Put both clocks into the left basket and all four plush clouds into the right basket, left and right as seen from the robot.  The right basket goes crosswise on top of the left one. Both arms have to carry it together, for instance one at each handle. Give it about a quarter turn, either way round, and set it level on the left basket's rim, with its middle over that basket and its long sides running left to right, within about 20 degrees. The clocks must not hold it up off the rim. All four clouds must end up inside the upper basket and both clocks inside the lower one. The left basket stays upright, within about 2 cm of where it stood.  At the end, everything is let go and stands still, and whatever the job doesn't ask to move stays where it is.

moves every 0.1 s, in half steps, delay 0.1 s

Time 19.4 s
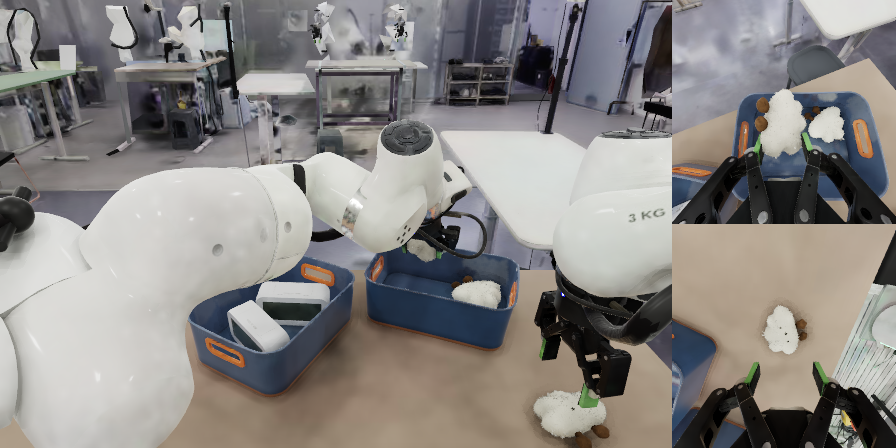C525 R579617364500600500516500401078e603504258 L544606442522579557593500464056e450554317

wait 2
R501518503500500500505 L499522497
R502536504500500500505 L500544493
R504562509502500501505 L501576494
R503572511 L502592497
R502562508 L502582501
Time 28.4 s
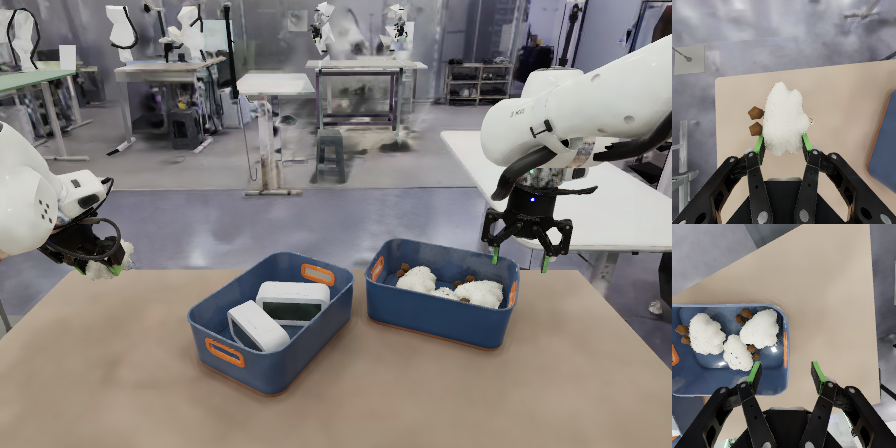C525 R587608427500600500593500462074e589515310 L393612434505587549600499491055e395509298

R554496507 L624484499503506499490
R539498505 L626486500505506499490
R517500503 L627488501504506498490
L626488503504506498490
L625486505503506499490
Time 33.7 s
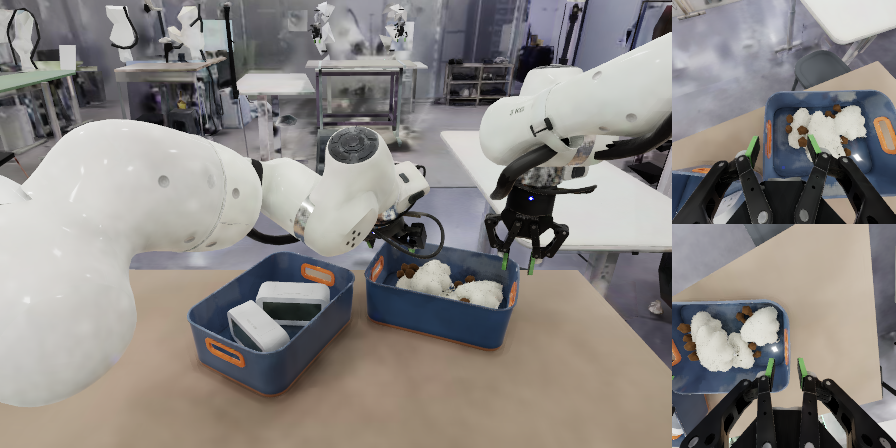C525 R584607425500600500592500461035e589514308 L528607448526575560592499462073e440542318

L469500525503502502500
L489500510
hold
hold
hold
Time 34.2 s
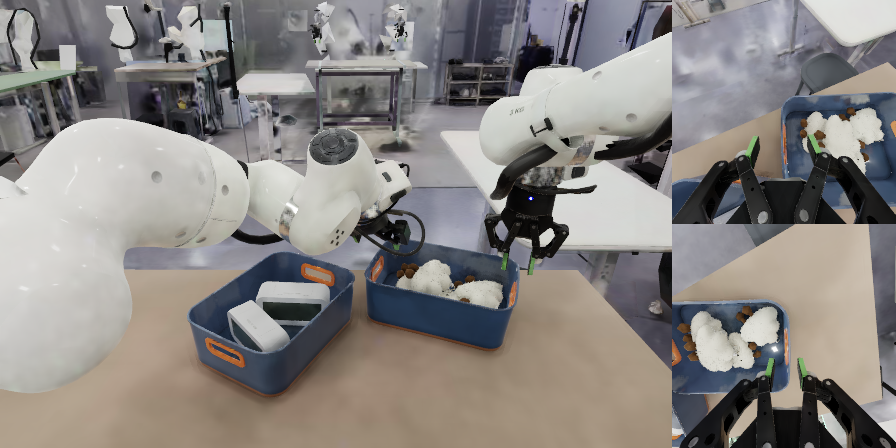C525 R584607425500600500592500461035e589514308 L523607452526574562592500461073e438542320

hold
hold
R500518500 L501518498500500500461
R500534500 L501534498500500500461
R501550503 L503548499500500500464
R500550504 L502548501501500498473
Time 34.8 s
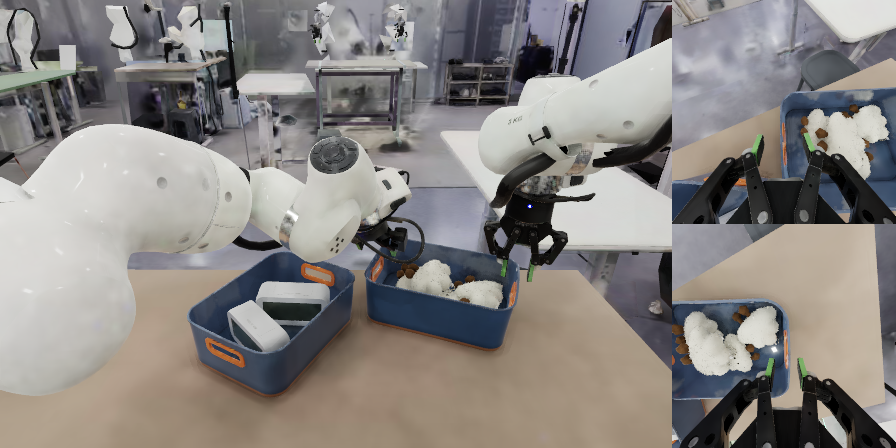C525 R584612425500600500592500461035e589515309 L523612452526575561592501461057e439543320

R499536502 L502534501501498498482
R499524502 L500524500500498500491
R499508502 L500510500
R499504502
hold
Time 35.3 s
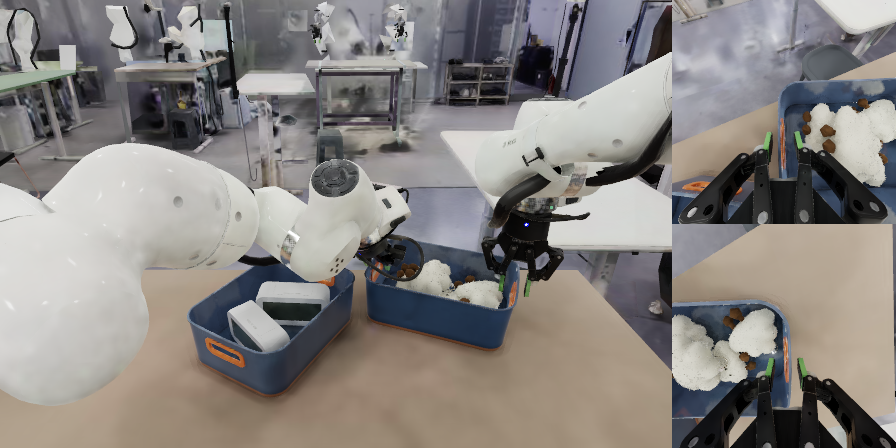C525 R584619425501600500592500461035e588516311 L524619452526575561592500461034e440545321

hold
hold
hold
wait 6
R500500500500498500465 L500500500500500500466
R500500500500498500465 L500502500500500500466
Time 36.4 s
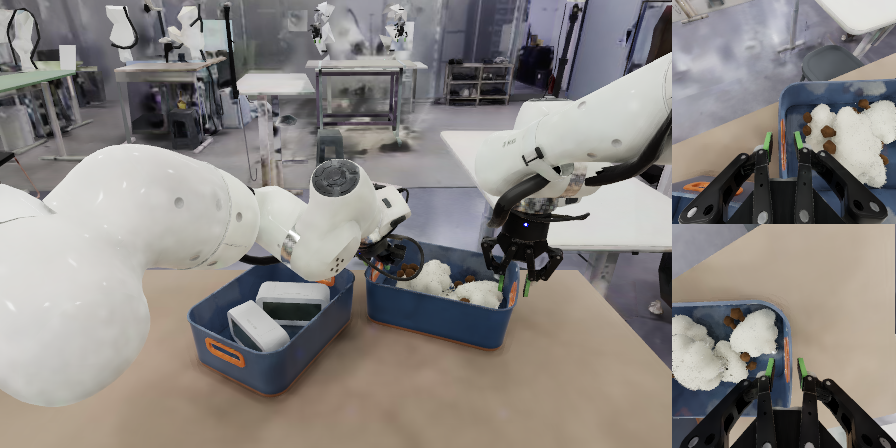C525 R584619425500600500592500461034e588516311 L523619452525575562592500462033e440546321

R500500500500500500468 L500502500500500500469
R500500500500500500478 L500500500501500498478
R500500500500500500487 L500500500501500498487
hold
R500486500 L500486500
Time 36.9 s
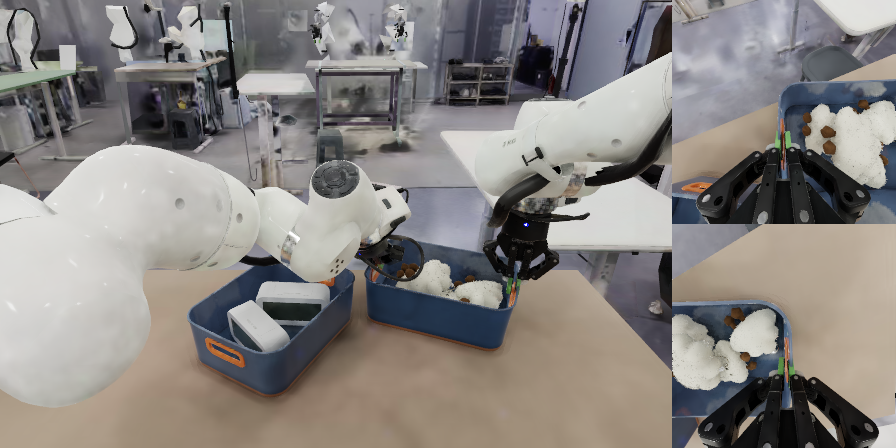C525 R584619425500600500592500461004e588516311 L524619452526574562592500462004e440545321

R500470500 L500470500
R501438498 L500438500
R502418497 L499420497
R500402496 L499404497
R501398498 L500398500
